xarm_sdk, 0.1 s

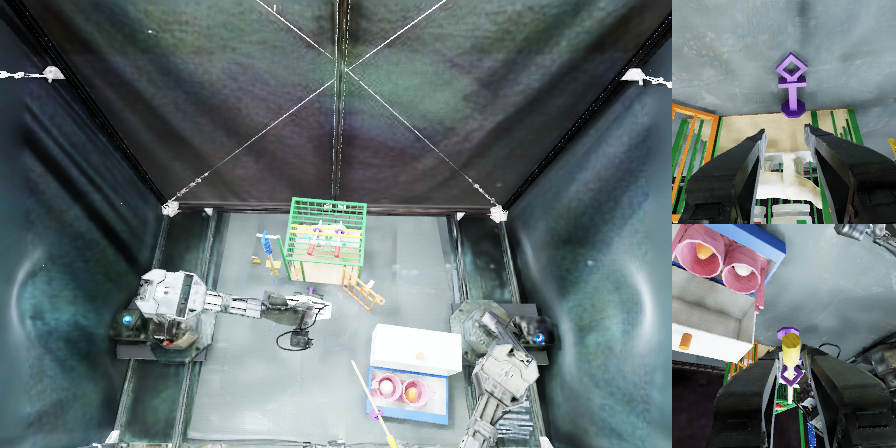R -293 -137 289, 37 19 -91, -46 89 0, 13. L 90 68 74, 41 -8 -91, 12 99 -4, 30. Camera -216 10 1234, 44 -1 -90, 1 -100 2
right.set_servo_cartesian([-292.6, -137.0, 288.6, -179.9, 24.7, -152.9])
right.set_gripper_position(184)
left.set_servo_cartesian([89.8, 67.7, 74.4, -177.7, 24.8, 174.2])
left.set_gripper_position(423)

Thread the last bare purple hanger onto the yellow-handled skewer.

right.set_servo_cartesian([-292.6, -136.9, 288.4, -179.9, 24.7, -152.9])
right.set_gripper_position(0)
left.set_servo_cartesian([91.9, 73.5, 64.0, -179.8, 24.5, 173.8])
left.set_gripper_position(429)
